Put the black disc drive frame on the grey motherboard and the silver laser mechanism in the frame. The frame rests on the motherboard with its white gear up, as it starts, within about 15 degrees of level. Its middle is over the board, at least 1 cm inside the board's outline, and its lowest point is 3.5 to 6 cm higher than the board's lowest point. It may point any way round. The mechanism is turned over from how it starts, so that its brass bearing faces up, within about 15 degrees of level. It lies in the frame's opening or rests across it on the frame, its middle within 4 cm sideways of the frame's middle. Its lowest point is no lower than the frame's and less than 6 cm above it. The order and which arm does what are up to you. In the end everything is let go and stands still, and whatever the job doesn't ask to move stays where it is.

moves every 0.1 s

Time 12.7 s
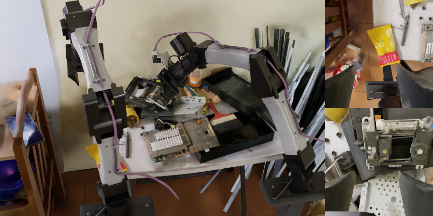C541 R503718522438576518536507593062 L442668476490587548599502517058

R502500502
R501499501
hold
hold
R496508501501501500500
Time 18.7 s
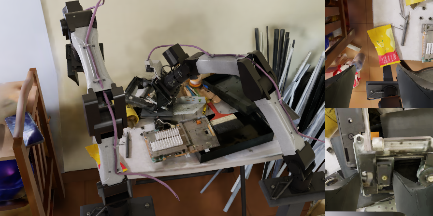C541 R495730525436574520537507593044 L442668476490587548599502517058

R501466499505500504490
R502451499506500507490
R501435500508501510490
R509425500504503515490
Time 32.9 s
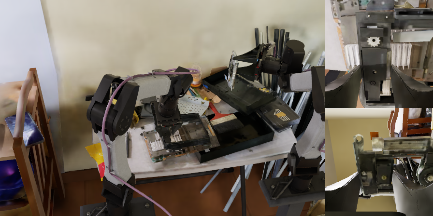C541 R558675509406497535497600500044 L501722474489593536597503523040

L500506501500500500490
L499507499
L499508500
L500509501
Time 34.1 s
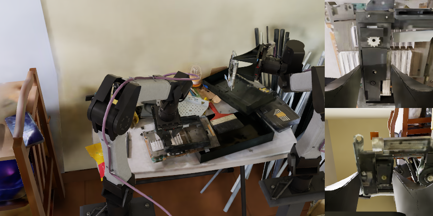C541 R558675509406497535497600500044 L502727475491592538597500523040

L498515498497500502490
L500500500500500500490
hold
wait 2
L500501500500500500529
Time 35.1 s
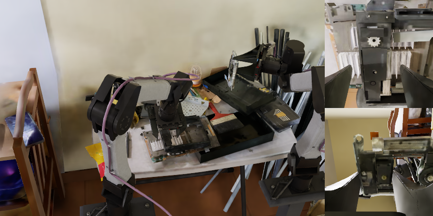C541 R558675509406497535497600500044 L502727475491592539597500522068

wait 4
L500489500504500498500
L500477501507500495500
L502464503511500491500
L502458505513500488500
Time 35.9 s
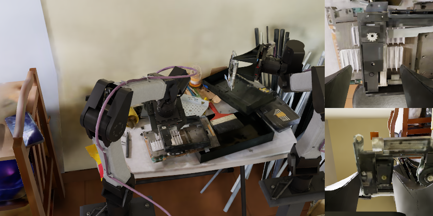C541 R558675509406497535497600500044 L503719476497588547597491522068

L502466509510501484500
L503476513506503481500
L500489514501504480500
L502495513498507479500
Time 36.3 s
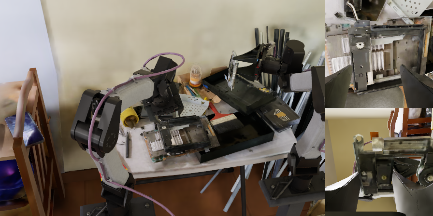C541 R558675509406497535497600500044 L503710482515581557593469520068

L505495512498508477500
L507494512498509476500
L508493510498510475500
L509494510498511475500
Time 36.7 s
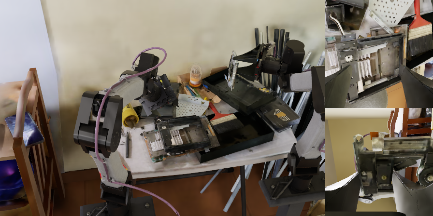C541 R558675509406497535497600500044 L503706488537572559583446514068

L509496510497511475500
L509498510496511475500
R490501499 L509498510496510474500
R480502499 L509497510496509473500
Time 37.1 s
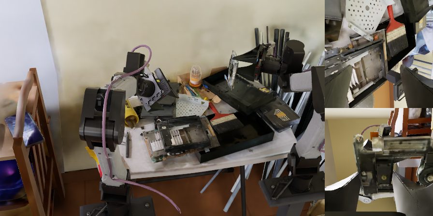C541 R557675509406497535497600500044 L505703495558558558568427505068

R468503500 L508496509494509473500
R461504501 L507497509493509472500
R459504503 L506496509493509472500
R459503506501504500490 L505496508492509472500
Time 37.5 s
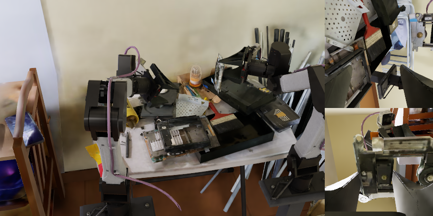C541 R544677507405498532497600499044 L507699501574538555548412497068

R459502507501505500490 L505496506491508473500
R459502507501505500490 L503497506490508474500
R460500506502505500490 L502500504488507477500
R460500506502505500490 L500503504487507479500
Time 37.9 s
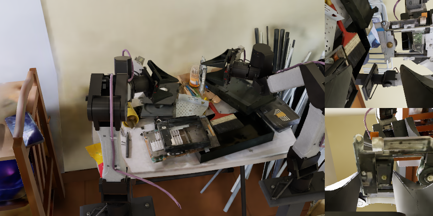C541 R530679507405499532498600497044 L509695506585517550525404490068

R465499506503505501490 L499504504487506481500
R470499506503504501490 L497505505486506482500
R483498506502504500490 L496506505485505484500
R492497504502504500490 L496508506485505485500
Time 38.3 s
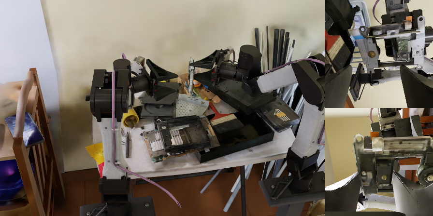C541 R522680508406499533498600498044 L510693508589503546510401488068

R497495503502503501490 L495509504486503489500
R497496501 L494511503486502493500
R497496499 L494510502489501497500
R497496499 L494510503492500498500
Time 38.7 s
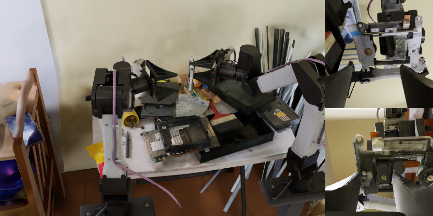C541 R522680509407499536498600499044 L511693508590499543501400495068

R497496498 L494510504494500499500
R497496498 L493510504494500499500
R497496498 L493511504495500500500
R497496498 L494511504495499500500
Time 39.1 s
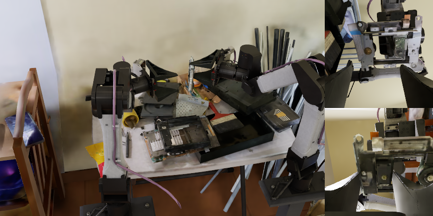C541 R522680509407499536498600499044 L511693508591499542501400496068

R497496498 L494510504495499500500
R497497499 L494510504496499500500
R498497499 L494510504496499500500
R499498500 L494510504496499500500
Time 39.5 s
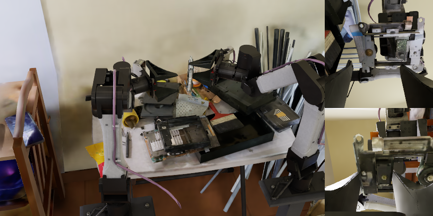C541 R521680508407498536498600499044 L511693508591499542501400496068

R500498500 L493510504496499500500
R500498500 L494510504496499500500
R500498500 L494510504496499500500
R500498500 L494510504496499500500
R500498500 L494510504496499500500
R500498500 L494510504496499500500
R500498500 L494509504496500500500
L496507503
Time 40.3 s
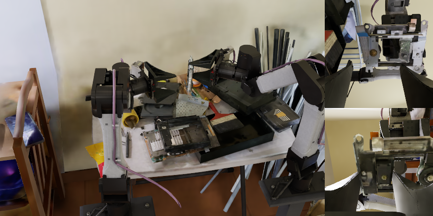C541 R521679508407498536498600499044 L509695509590500543501400499068

L498503501
hold
hold
R501500499 L507501501500499500482
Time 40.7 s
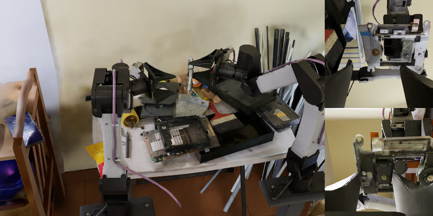C541 R521679508407498536498600500044 L509695509590500543501400500064

R502501498499501499490 L515502501500499500482
R502502498 L520503501501498500490
R502501498 L524504500
R502500497 L523504501
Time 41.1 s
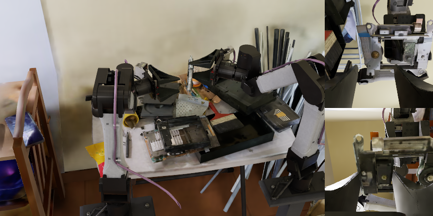C541 R521679509407498537498600499044 L513696508590500543500400500051

R502500497 L521503502
R502500497 L515502502
R502500496 L514502502
R502500497 L513502502
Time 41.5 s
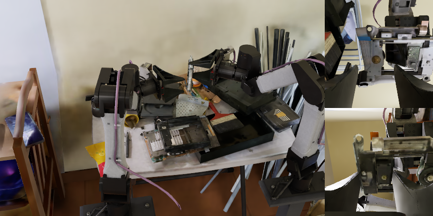C541 R521679509407498537498600499044 L517696509590501544501400500051

R502500497 L515501502
R502500496 L515501502
R502500496 L514500502
R502500496 L514499502
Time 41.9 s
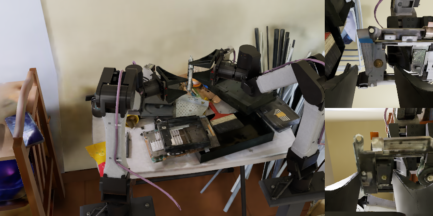C541 R521679509407498537498600499044 L520697509590501544501400501051

R502500496 L513498502503498500500
R502500497 L510498502503498500500
R501500497 L508498502
R501501497 L506499502
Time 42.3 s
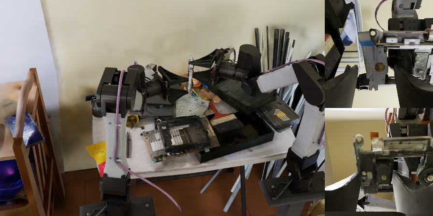C541 R521679509407498537498600499044 L521697509589501545501400501051

R501502497 L506499501
R501502498 L506499500
R501502498 L506499500
R501502498 L506499500
R501503498 L506499500
R501502498 L506499500
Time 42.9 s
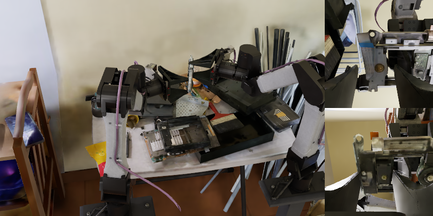C541 R521679508407498537498600499044 L522697509589501546500400500051

R501502498 L505499500
R501502498 L503500501
R501502498
R501503498
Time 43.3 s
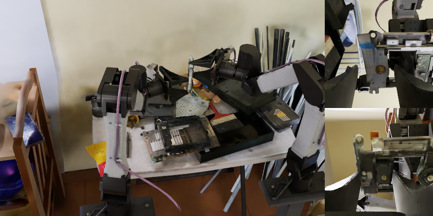C541 R521679508407498537498600500044 L523697509589500546501400500051

R501503498
R501504499 L501498500
R501504499
R501504499
R501504499
R501504499
R501504499
R501504499
R500504499
R500503499
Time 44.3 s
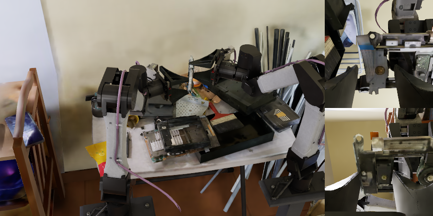C541 R521679508407499537498600499044 L523697509589500546501400499051

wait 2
L503498500
L506498500
L505498500
L502498501
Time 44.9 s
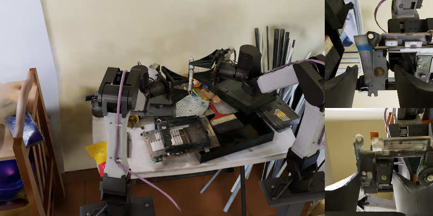C541 R521679508407499537498600499044 L524697509589500545501400499051

L500498502
L499498502
L500498502
L500498501
L500498501
L500498501
L500498501
L500498501
L500498501
L500498501
L500498501
hold
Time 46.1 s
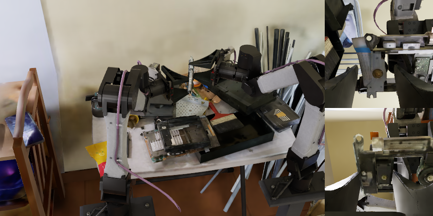C541 R521679508407499537498600499044 L525696509589500546501400499051

hold
hold
hold
L500500500500500500460
L500501500500500500460
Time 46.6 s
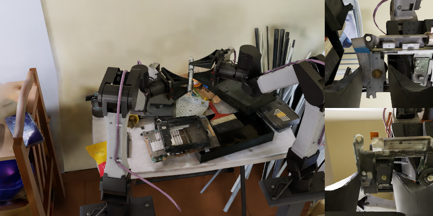C541 R521679508407499537498600499044 L525696509589500546501400498031

L500501500500500500468
L500502500500500500472
L500502500500500500472
L500502500500500500472
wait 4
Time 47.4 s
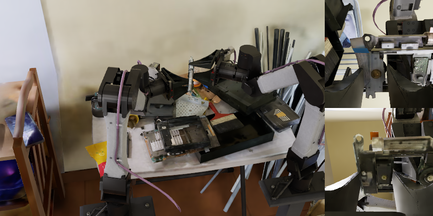C541 R521679508407499537499600499044 L525696509589500546501400498029

hold
hold
hold
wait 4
R500500500500499501517
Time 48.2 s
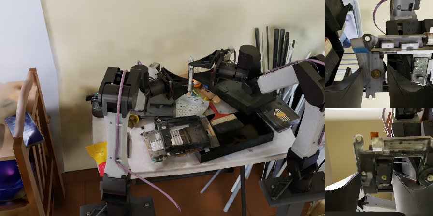C541 R521680508407499537499600499044 L525696509589500546501400498029

R500500500500499501517
R500500500500499500515
R500503501 L500498499
R500503501 L500498499
R500503501 L500498499
R500503501 L500498499
R500503501 L500498499
R500503501 L500498499
R508503502 L500498499
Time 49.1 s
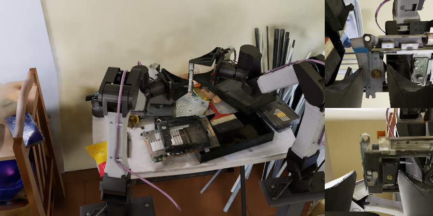C541 R521679508407498537498600500059 L525697509589500546501400498029

R517503503 L500498499
R528502503 L500498499
R537503504 L500498499
R548500504
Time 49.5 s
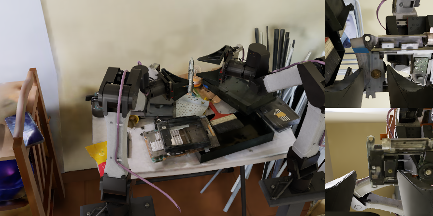C541 R530678511408497539497600501059 L525697509589500546501400498029

R555500503 L499498500
R560500502498496500500
R561501500498495500500
R558502498497494499500 L499500496501502505490
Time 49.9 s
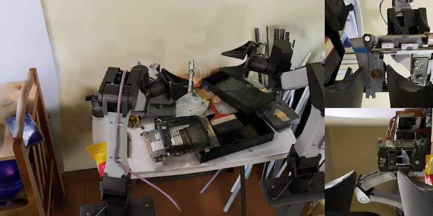C541 R552676516409497542497600501059 L525698509589501546502400500029

R556501497498493499500 L497501493502504509490
R544500495499493500500 L496496491508506513490
R534498495499493500500 L496486489515508514490
R518500495498493500500 L497480490519510514490
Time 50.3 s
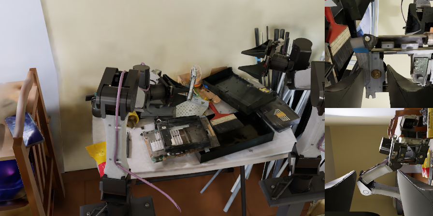C541 R566675515408497540497600500059 L524704506589518541516402509029

R508501498498495500500 L496479492520511513490
R503501500499496500500 L495481493520512513490
R503501503 L495483493519512513490
R503501504 L494483494520512514490
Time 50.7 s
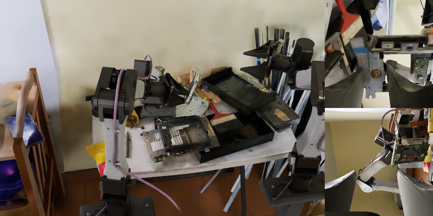C541 R567675514407497537496600499059 L523705502589530534530405505029

R503501505 L494482494521512514490
R503501506 L494481495522513514490
R503502506 L495483496521513515490
R503501506 L494485496521513517490
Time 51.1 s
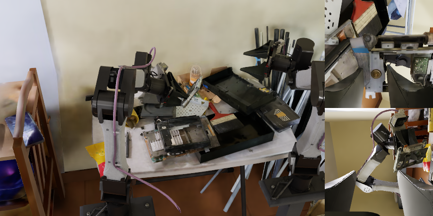C541 R567675514407497536496600499059 L521706498586544526547412496029

R503501506 L495487495521514518490
R503502506 L496488495521515519490
R503502506 L496488496521515519490
R503502506 L496489496519515519490
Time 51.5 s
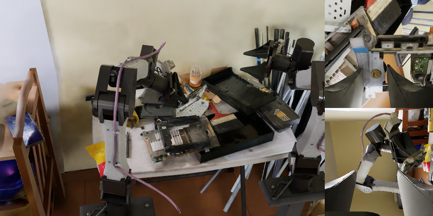C541 R567675514407497536496600499059 L519707493576563518565427480029

R503502506 L495490496518514519490
R503502506 L495491496517514519490
R503501505 L495492496516513519490
R502500503 L494492495515513519490
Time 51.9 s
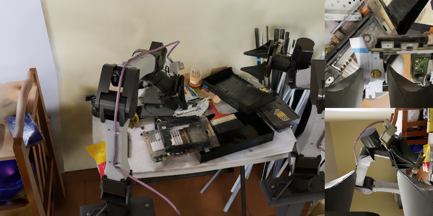C541 R567675515407497536496600499059 L517709489562577514576445465029

L494491495514512519490
L493491495513512519490
L493490496513512519490
L493491496513512520490
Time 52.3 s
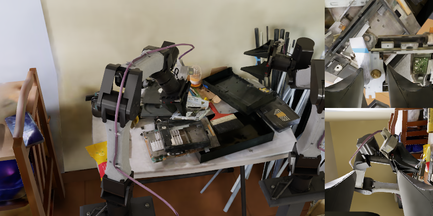C541 R568675515407497536496600499059 L515711484545589512580466451029

L493492496513511520490
L493503497512510518490
L493513499511508516490
L493522500508505510490
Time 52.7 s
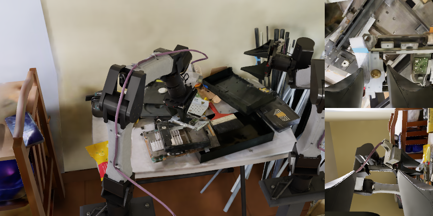C541 R568675515407497536496600499059 L514714482529594517579487440029

L493527499504503506490
L495516500502502503490
L498504500
L501498501
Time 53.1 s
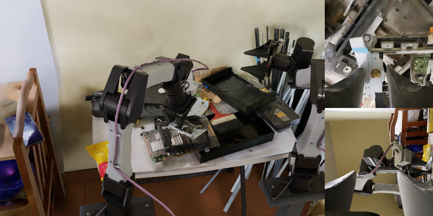C541 R568675515407497536496600499059 L512720482524595518579491439029

L502498501
L502498501
L502498501
L502498500
L502497500
L502497500
L502498501
L502498500
L502498500
L502498500
L502497500
L502497501
L502497500
L502497500
L502497500
L502497500
L502497500
L502497500
L502498500
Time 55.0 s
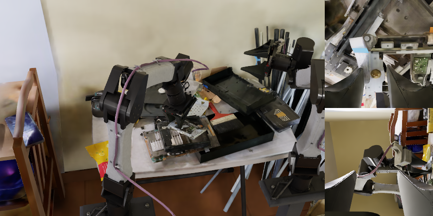C541 R568675515407497536496600499059 L512720482524595518578492438029

L502498500
L502498500
L502498499
L501498499
L501501499
L500504499
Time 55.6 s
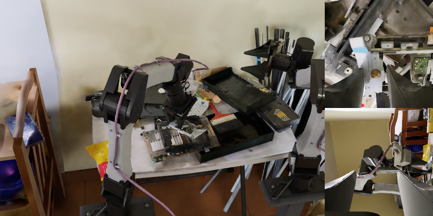C541 R568675515407497536496600499059 L512721482524595519578492438029

L500507498500500500490
L499506497
L500505497
L500506497
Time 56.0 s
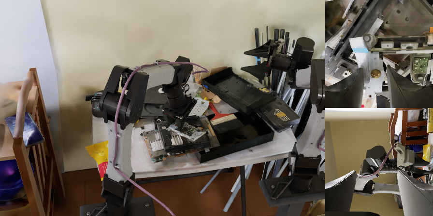C541 R568675515407497536496600499059 L512723482524595519578492438029

L500504498
L499504498
L499504499
L499506498
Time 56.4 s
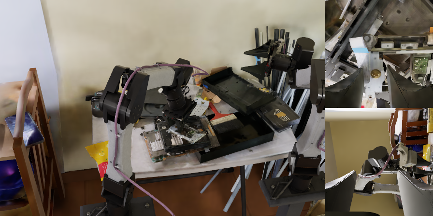C541 R568675515407497536496600499059 L512725481524595519578492438029

L499506499
L500506499
L500506499
L499507499
